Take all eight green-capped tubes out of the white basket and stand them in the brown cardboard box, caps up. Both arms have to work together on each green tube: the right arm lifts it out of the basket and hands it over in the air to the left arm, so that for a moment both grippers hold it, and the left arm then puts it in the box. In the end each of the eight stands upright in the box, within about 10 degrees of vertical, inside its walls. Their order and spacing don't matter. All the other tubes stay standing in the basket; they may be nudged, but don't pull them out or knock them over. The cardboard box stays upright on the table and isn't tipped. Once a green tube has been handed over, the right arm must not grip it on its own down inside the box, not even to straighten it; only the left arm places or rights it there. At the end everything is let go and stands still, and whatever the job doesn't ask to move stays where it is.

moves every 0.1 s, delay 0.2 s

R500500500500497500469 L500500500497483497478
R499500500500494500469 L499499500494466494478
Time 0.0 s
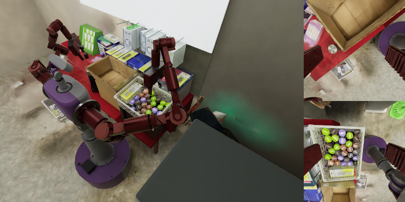C549 R501681428500600498439498421092e528650357 L349696546519597517518514403092e281685566

R499500500500493500488 L498499500493462493491e478483494
R500500501499493500500e495490495 L498499499493462493500e476482493
R500500501499494500500e494487493 L498498500494461493500
R499499500500494500500 L499499500494462493500
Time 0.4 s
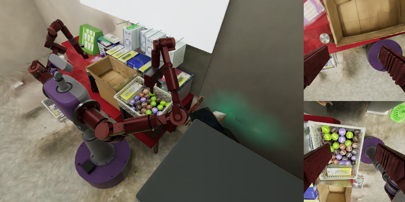C549 R501682428500600498447498415063e528650356 L349696546518597517569499427072e276681565

R499500500500493500500 L498499500493462493500
R500500500499493500500 L498499499493462493500
R500500500499496500500e497493497 L499499499497479496500
Re497493496 L499499500500496499500
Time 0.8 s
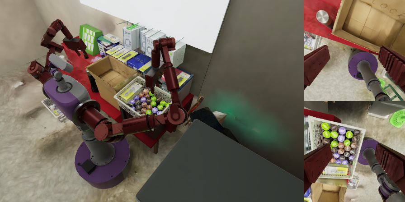C549 R501681428500600498454498411062e527648355 L349696546518597517595487473072e272678564

hold
hold
hold
hold
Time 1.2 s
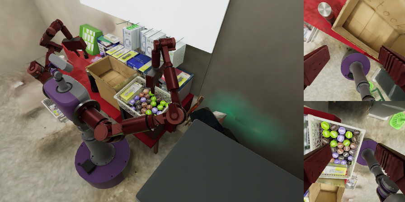C549 R501681428500600498456498410062e526646354 L349696546519597517597484484072e271677563

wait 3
R501504505500500499500e500500503
R503516517500498496500e500501511
R507531533500495493500e500502522
R510545546500492490500e499504532
R512557555500488486500e498506541
R511565561500484484500e496509548
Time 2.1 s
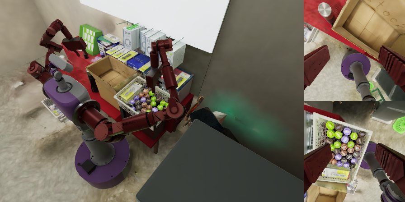C549 R504693441510600499462503407062e526647363 L349696546519597517597484484072e271677563

R508570564500479482500e494513552
R504573565500475481500e491516553
R497572563500472482500e489519553
R489567559500470483500e487521550
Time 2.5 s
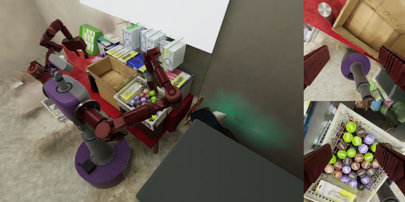C549 R508721468535594506493509401062e523652383 L349696546519597517597484484072e271677563

R481561554500470484500e485521545
R475553547500471487500e485520540
R473543537500474490500e487518531
R476532526500480492500e489514523
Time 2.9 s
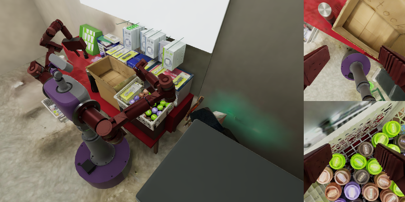C549 R502747492548584526538506408062e518660401 L349696546519597517597484484072e271677563

R484519515500489495500e493509515
R493507506500496499500e497504506
R499501501
hold
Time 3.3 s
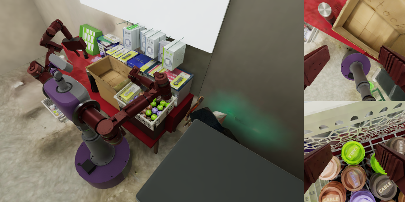C549 R495756499549580535555503416062e515664408 L349696546519597517597484484072e271677563

hold
hold
hold
R501503501500500499492
R502506502500500499492
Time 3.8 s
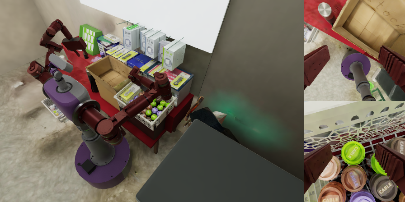C549 R495756499548580535555503417062e515664408 L349696546519597517597484484072e271677563

R502506503
R502506502500501500500
R502505502
R502505502
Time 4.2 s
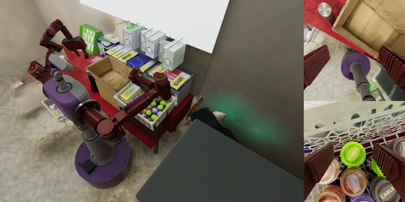C549 R496758500549580535555502416055e515665409 L349696546519597517597484484072e271677563

R501505501
R501504501
R501502501
R500502501
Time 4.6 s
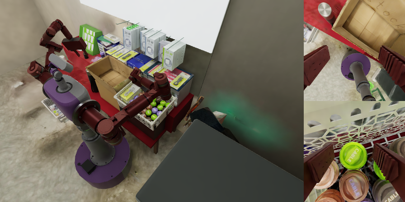C549 R497760500549580535555502416055e515667410 L349696546519597517597484484072e271677563

R500503500
R500503500
R500503500
R500503500
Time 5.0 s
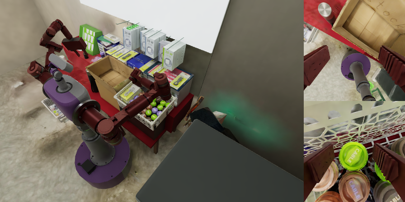C549 R497761500549580535555502416055e515667410 L349696546519597517597484484072e271677563

R500502500
R500502500
R500503500
R501503500
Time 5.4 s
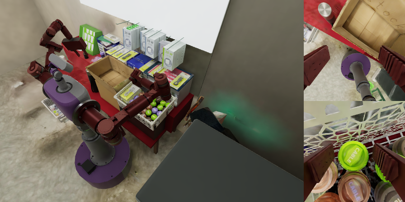C549 R497762500549580535555502416055e515668410 L349696546519597517597484484072e271677563

R500502501
R500502501
R500502500
R501502500
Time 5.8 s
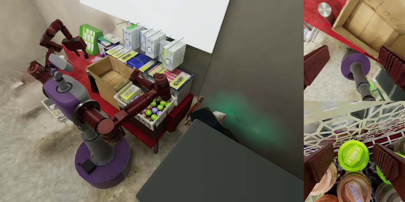C549 R497763501549580535555502416055e515668411 L349696546519597517597484484072e271677563

R500502500
hold
hold
hold
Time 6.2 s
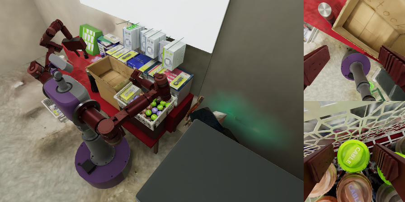C549 R497763501549580535555502416055e515669411 L349696546519597517597484484072e271677563

hold
R500500500500501500480
R500501500500501500480
R500501500500500500492
R500500500500500500492
R500500500500500500492
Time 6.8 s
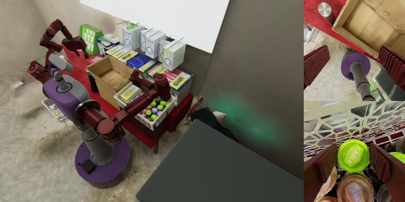C549 R497763501550580534554503416043e515669411 L349696546519597517597484484072e271677563

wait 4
L503501498499500500500e501499500
L511504494496498499500e502497500
L522507489493495497500e504494500
L532510484490492495500e505492500
L539512479487489494500e507489500
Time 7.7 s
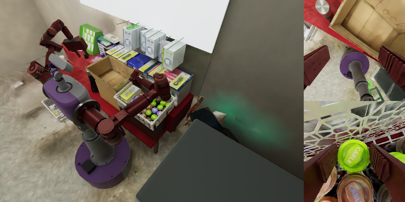C549 R497763501550580534554503416043e515669411 L352697544520597514598482487072e271676563

L545514477484486494500e509487500
L549515476481484495500e510485500
L552515476480481495500e511484499
L553514478479479495500e511484499
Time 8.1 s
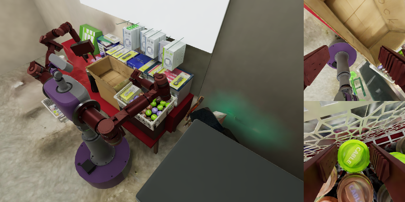C549 R497763501550580535554503416043e515669411 L370703535527596498596473510072e274672563

L553513481478477495500e511484498
L552513487478476496500e511484498
L549512493480476497500e511484498
L545510498481476498500e511485498
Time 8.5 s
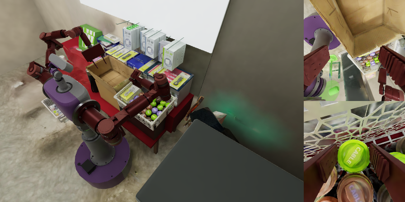C549 R497763501550580535554503416043e515669411 L392709527538590478584476549072e279665563

L540508503482477498500e509487498
L535508507485479498500e507489498
L528506509488483498500e506491498
L519504508491488499500e504493498
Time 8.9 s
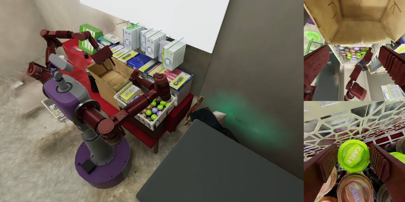C549 R497763501550580535554503416043e515669411 L413713527552580470557494582072e283659562

L511503506495493499500e503496499
L504501502499497499500e501499500
hold
hold
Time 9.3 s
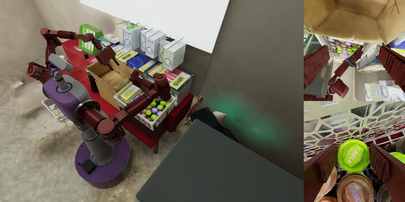C549 R497763501550580535554503416043e515669411 L418715529557576470547500588072e284657561

hold
hold
R499473499500501500490e500486495
R493415493e498456482
R484372484e495435470
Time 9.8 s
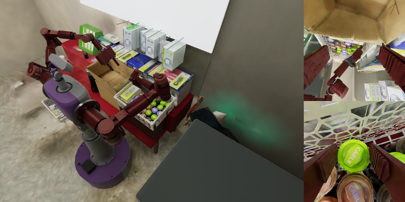C549 R496761500550580533554502416043e514664409 L418715529557576470547500588072e284657561

R483393481501499500490e494446472
R491452490e497475486
R499490497
hold
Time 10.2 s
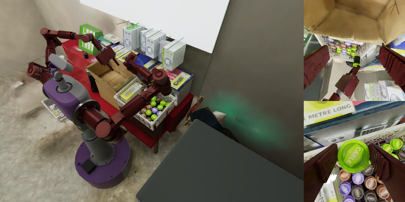C549 R491723495549580535554503416043e513649402 L418715529557576470547500588072e284657561

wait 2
R499500500e500500501
R498500501499498500490e499500501
R496501502497496500490e499501502
R493501504496495500490e498502504
R491501506496493501490e498502505
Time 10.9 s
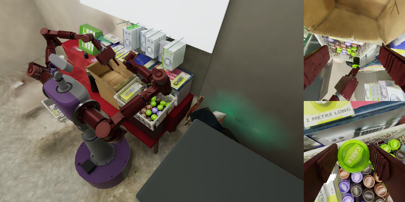C549 R491722495549580534556501417043e513648401 L418715529557576470547500588072e284657561

R488501506494491501490e498503505
R487500507493490501490e497503507
R484501508493488502490e497504507
R483501509493486502490e497504507
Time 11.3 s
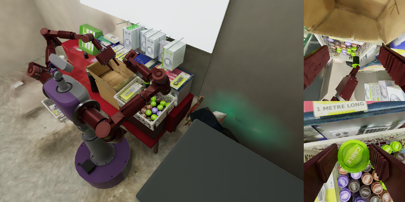C549 R487722497544583533566495425043e512648403 L418715529557576470547500588072e284657561

R481500510492485502490e496505508
R479500510492484503490e496505510
R477500511492482503490e496506509
R476499512493481503490e495506510
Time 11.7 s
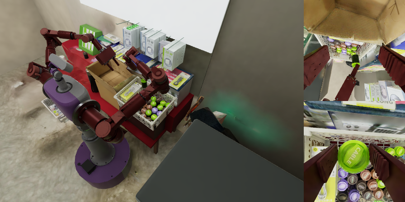C549 R478722501533589532582489444043e510650407 L418715529557576470547500588072e284657561

R474498512493480504490e495506510
R474497511494479504490e495506510
R473496512495478504490e495506510
R472495512495478504490e494507511
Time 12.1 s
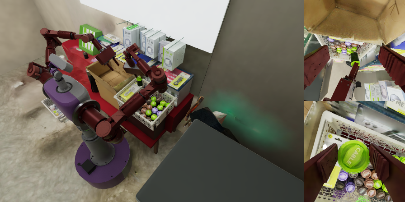C549 R469722506521593531595488470043e508653411 L418715529557576470547500588072e284657561

R471494512496478505490e493507511
R471494512498477505490e494507510
R472493512499477505490e494507510
R472491511499477505490e493507510
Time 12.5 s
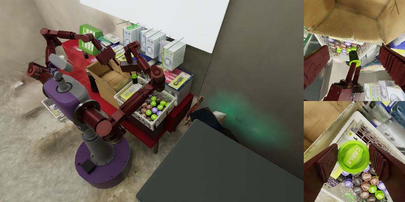C549 R458719511505595529600493504042e506655415 L418715529557576470547500588072e284657561

R472490511500477506490e493507510
R473490511501478506490e494507509
R475490511503479506490e494507509
R476489510504480505490e494507508
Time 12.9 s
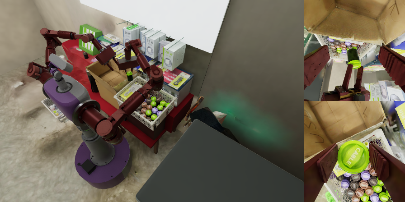C549 R445715516486595527590501543042e503659420 L418715529557576470547500588072e284657561

R477489509504481505490e493506509
R478488509504482505490e493506508
R480489509504483505490e493505508
R482489508505484505490e494505507
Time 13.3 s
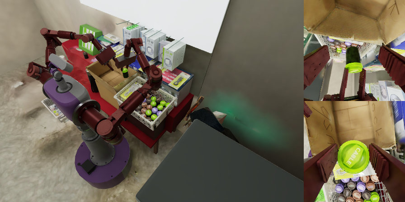C549 R436711520473592527576503565042e501661423 L418715529557576470547500588072e284657561

R484490507505486505490e496505505
R486491506505488504490e496504505
R488491505504490503490e496504504
R490492504503492503490e496503504
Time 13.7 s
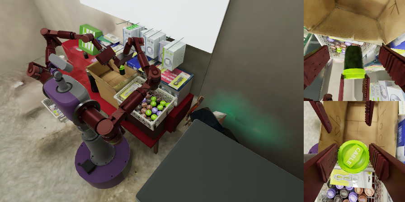C549 R429706524460588526557502582042e498663425 L418715529557576470547500588072e284657561

R492494503503493503490e498503503
R494496502503495502490e499502501
R497498502e499501501
Re499500501
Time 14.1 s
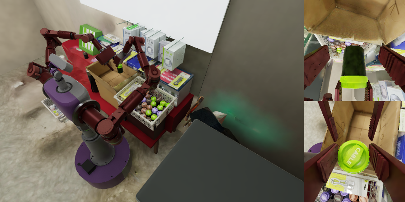C549 R425703525454585526548500588042e497664427 L418715529557576470547500588072e284657561

hold
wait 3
L510502496e511497500
L527506486e529492500
L529508482e533491499
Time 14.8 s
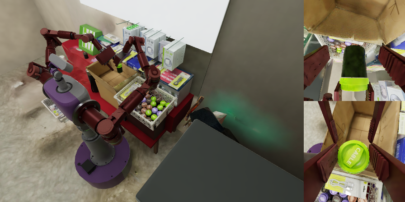C549 R425703525454585526548499588042e497664427 L419714529557576470547500588072e286656561

L514505490e518495499
L503501498
hold
hold
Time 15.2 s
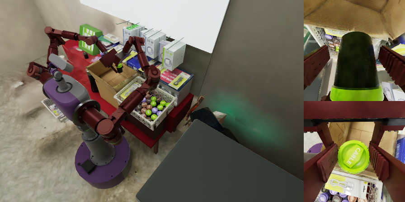C549 R425703525454585526548499588042e497664427 L427716524557576470547500588072e294654561

hold
L500500500500500501464
L500500500500500501464
L500500500500500500484
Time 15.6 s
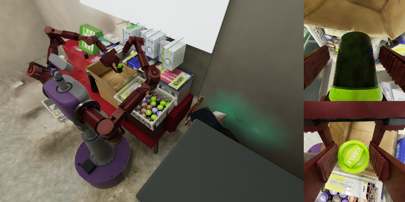C549 R425703525454585526548499588042e497664427 L427716524557576470547500588062e294654561

L500500500500500500493
L500500500500500500493
L500500500500500500493
hold
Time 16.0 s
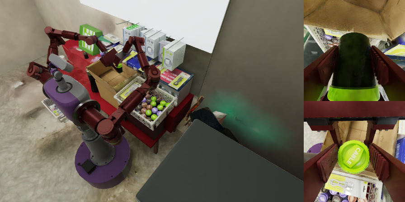C549 R425703525454585526548499588042e497664427 L427716525557577470547500588043e294654561

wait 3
R500498500500500500519
R500495500500500500519
R500496500500500500508
hold
hold
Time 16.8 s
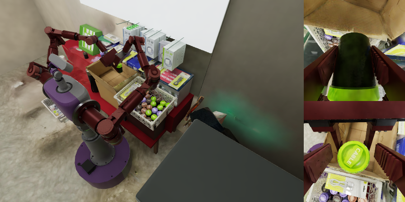C549 R425702525453585526548500588061e497664427 L427716525557577470547500588043e294654561

hold
L507515505e507507503
L523555517498499500490e523524509
L534603526498497500490e538545513
L530635523499498501504e544560512
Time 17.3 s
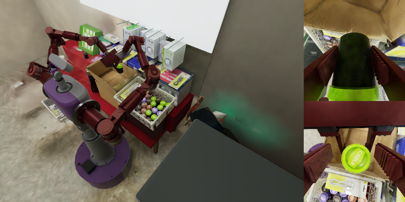C549 R425702525453585526548500588061e497664427 L430722527558576470546500589043e297657562

L517633512e539560507
L505593502500500501490e525543503
L499539498e509519500
L500507499500500500504
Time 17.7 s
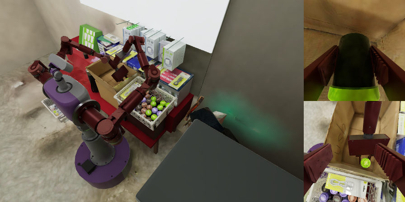C549 R425702525453585526548500588061e497664427 L440775535557576471545501589042e312677566

hold
hold
hold
hold
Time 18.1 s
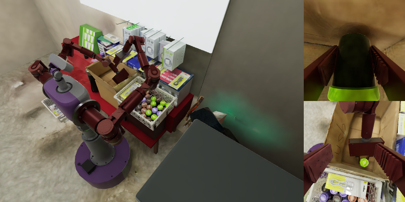C549 R425702525453585526548500588061e497664427 L440776535558576471545500589042e313681566

R506503499500499499500e503500498
R522510495502497496500e511500492
R542519490503495492500e522501482
R563528484503494488500e530501473
R577537475503492486500e537501464
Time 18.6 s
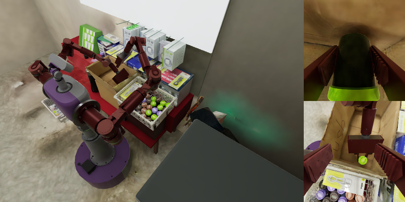C549 R431705524456586526544496590061e500664424 L440776535558576471545500589042e313681566

R586543465502489485500e541501456
R591547454500488485500e541502449
R590550443499487486500e539503444
R585551435497486487500e535504440
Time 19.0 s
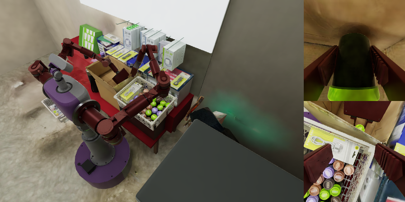C549 R468724509473593523525484595061e516665406 L440776535558576471545500589042e313681566

R576549429495487489500e529505441
R563546428494487491500e523505443
R550541431494488494500e517505448
R537533440495490497500e512504455
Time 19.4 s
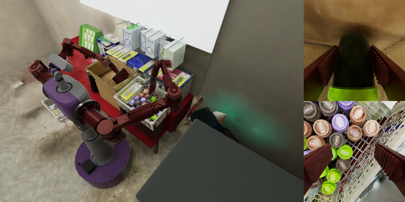C549 R499745480485598513501487599061e528666383 L440776535558576471545500589042e313681566

R525524454496493498500e508503466
R513514472497496499500e504502480
R505505489e501501492
R501501498
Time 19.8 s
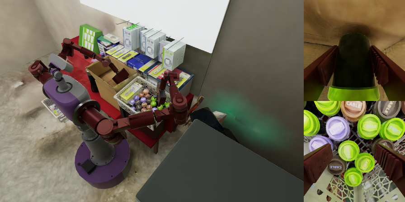C549 R510755460488599505489494599061e533668369 L440776535558576471545500589042e313681566

hold
hold
hold
R501505500500499500493 L500501500
R502509500500499500493 L500502499
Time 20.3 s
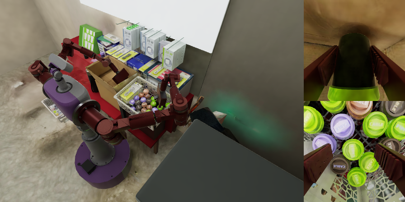C549 R511755460488599505489494599061e533668368 L440776535558576471545500589042e313681566

R502510500500499500500
R501508500500498499500 L500502500e505492499
R501507500 Le505491498
R501507500
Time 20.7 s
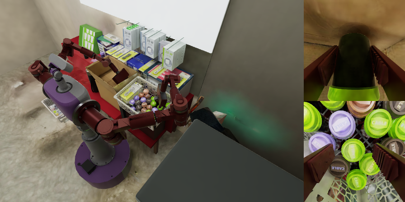C549 R511759460488599505487494599055e533669368 L440777535558576471544501590042e314680566

R501507500500499500500 L500501500
R501506500
R501505500500499500500
R501505500 L500501500
